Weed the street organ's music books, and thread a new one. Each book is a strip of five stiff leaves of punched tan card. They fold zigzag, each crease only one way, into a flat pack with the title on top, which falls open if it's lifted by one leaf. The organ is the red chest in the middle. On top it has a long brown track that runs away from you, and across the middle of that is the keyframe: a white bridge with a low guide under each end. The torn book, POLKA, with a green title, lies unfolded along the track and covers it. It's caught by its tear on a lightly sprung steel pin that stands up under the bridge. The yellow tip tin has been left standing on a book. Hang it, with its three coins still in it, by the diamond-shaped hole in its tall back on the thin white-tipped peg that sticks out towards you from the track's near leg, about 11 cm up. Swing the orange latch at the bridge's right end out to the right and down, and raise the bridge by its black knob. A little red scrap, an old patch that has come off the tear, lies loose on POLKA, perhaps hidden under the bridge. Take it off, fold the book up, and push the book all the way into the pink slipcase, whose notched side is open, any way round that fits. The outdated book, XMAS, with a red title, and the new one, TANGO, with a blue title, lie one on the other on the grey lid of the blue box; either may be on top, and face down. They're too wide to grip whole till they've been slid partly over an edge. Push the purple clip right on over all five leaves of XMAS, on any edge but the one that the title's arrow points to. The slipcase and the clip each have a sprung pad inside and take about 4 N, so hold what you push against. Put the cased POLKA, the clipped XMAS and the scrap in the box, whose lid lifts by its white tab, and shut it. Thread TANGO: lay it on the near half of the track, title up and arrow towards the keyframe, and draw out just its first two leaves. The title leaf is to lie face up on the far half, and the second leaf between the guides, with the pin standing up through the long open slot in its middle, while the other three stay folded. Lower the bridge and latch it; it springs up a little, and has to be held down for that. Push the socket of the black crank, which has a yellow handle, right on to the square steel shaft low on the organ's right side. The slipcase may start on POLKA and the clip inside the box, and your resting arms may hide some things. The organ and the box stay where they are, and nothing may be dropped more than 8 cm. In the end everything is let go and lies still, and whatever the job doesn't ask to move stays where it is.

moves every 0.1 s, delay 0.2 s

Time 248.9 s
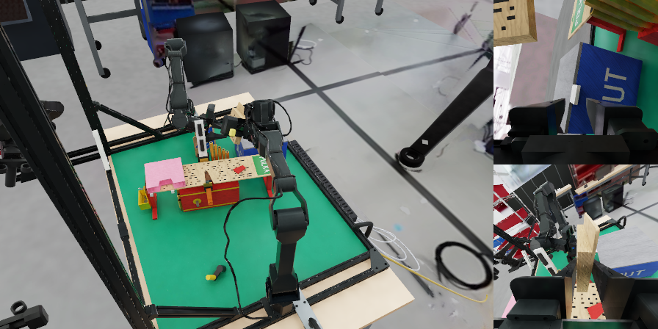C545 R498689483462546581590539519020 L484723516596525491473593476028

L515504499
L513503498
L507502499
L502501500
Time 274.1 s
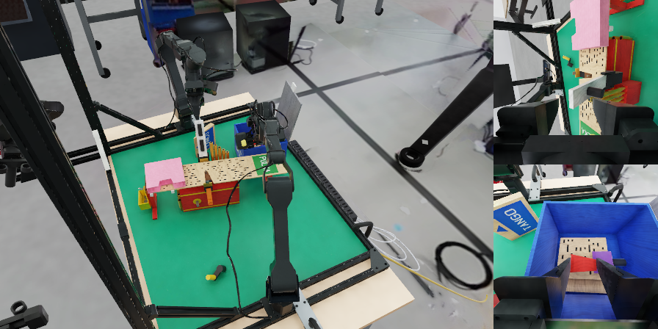C545 R513733514485576563597499524039 L457688494512555417491583554045

L468522480480497496500
L471524483482496496500
L473525485483496497500
L476523486485497498500
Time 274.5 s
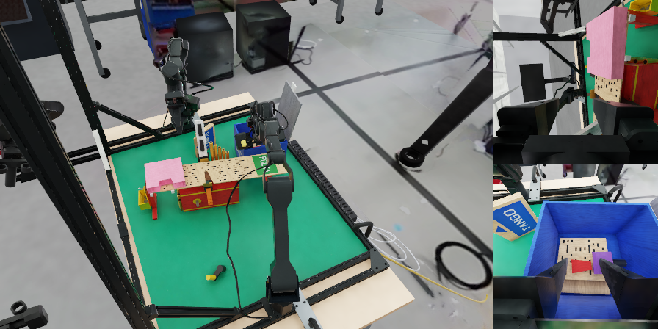C545 R513733515485576563597499524049 L443695485518531406496595531045

R500502499 L476523486487498499500
L479520489490497499500
L480520492491497499500
L485516496494498499500
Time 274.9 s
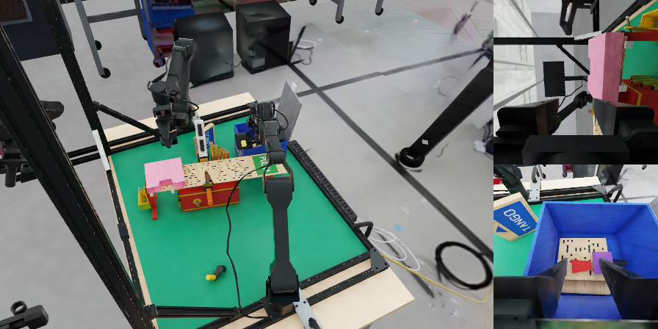C545 R513733515485576563597499524049 L433705480522511403498599511045

L489512499495499499500
L495505500
L498502500
hold
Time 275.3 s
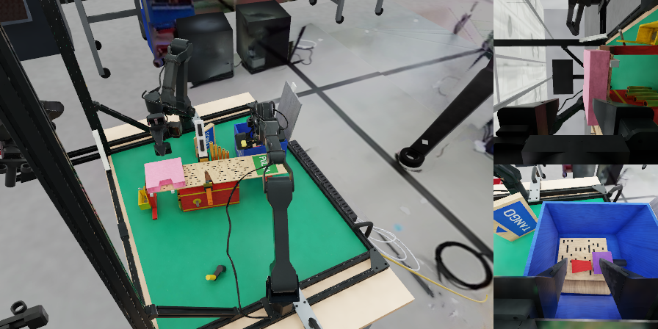C545 R513733515485576563597499524049 L427711478524502403500600503045

hold
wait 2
R501486497
R502472493
R508463485505491493472
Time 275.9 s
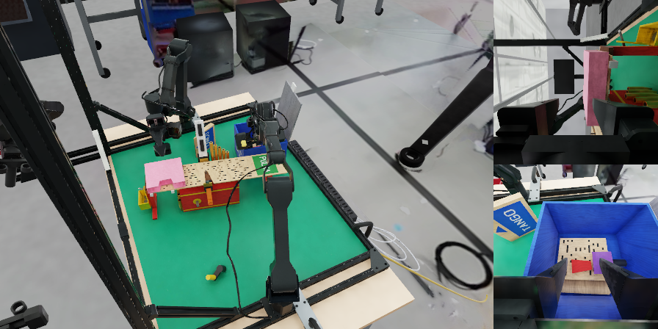C545 R513733514485576563597499524049 L427711478524502403500600502045

R513462478509482487472
R521471472511474483483
R527476470512471483500
R532482471515470483500
